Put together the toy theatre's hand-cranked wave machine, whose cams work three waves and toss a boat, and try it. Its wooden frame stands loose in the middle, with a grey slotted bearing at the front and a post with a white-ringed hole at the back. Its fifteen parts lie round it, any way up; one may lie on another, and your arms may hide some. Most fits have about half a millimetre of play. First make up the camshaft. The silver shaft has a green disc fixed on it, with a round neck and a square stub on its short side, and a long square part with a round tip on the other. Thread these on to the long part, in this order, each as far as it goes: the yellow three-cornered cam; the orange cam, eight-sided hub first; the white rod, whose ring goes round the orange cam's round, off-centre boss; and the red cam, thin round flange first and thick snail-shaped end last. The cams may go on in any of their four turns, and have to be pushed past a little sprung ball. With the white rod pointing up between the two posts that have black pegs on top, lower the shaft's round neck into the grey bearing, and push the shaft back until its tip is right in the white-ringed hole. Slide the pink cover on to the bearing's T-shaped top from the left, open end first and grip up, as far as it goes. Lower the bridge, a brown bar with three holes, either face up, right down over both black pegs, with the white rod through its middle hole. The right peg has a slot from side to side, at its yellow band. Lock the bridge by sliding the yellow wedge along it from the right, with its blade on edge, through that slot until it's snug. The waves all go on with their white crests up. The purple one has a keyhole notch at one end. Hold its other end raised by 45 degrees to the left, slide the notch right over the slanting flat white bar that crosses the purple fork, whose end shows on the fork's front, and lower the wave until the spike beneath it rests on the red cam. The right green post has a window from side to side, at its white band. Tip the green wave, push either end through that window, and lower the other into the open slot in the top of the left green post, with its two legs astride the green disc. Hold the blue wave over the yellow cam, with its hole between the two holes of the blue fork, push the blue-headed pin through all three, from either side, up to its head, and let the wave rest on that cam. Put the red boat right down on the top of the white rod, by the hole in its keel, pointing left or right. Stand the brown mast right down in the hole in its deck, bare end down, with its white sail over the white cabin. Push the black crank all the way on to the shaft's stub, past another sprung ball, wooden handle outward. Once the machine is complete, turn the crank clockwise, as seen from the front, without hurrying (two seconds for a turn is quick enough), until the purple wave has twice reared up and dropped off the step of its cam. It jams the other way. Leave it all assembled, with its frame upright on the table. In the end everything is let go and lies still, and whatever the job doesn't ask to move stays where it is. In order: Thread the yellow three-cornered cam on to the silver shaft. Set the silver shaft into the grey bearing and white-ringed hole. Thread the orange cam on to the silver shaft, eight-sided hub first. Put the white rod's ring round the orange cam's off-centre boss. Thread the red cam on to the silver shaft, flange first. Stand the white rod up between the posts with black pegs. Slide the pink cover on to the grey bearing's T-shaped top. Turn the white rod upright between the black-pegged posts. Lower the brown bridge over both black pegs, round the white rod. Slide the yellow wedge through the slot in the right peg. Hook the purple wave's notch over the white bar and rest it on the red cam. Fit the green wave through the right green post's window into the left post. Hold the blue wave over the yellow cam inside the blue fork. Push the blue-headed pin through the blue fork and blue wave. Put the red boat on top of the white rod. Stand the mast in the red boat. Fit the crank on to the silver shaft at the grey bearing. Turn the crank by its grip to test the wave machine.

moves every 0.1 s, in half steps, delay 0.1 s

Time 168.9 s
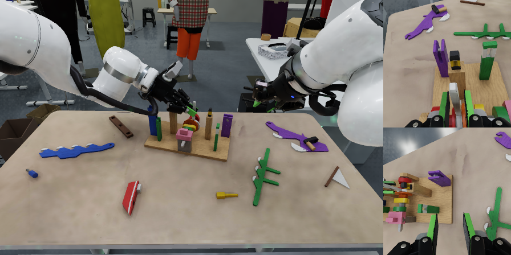C537 R553579382484578561593532483036e642513257 L507607414585550481476502403022e403529326

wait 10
L474486507
L449470511
L419446516502504504500
L409436515506506508500
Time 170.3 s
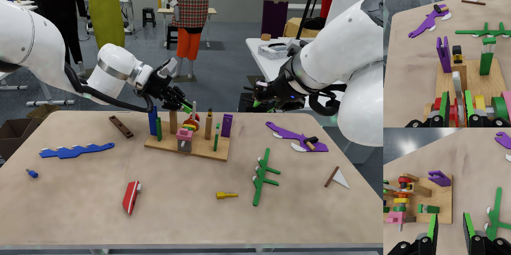C537 R553579382484578561593532483036e642513257 L497602417584551481476503403022e401527324

L417426518509510514522
L425422514513514521522
L433442517511512521519
L433468517509510516510
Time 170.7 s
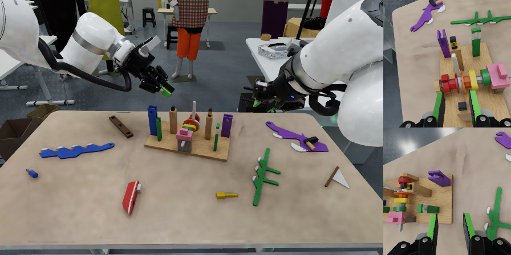C537 R553579382484578561593532483036e642513257 L483588420577561480469508405039e399524321

L431490516507510514500
L455492512505508510500
L457490512505508510500
L447500515505508512500
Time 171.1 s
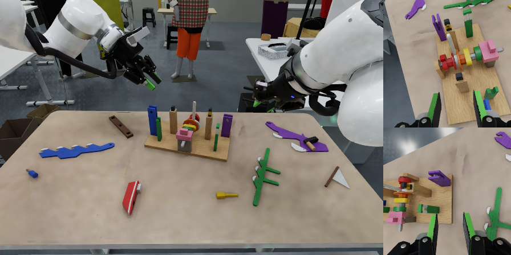C537 R553579382484578561593532483036e642513257 L471585423569569479462511408045e397524321

L425500522507510514500
L449496513506508508500
L455500510503508510500
L447504513505510512500
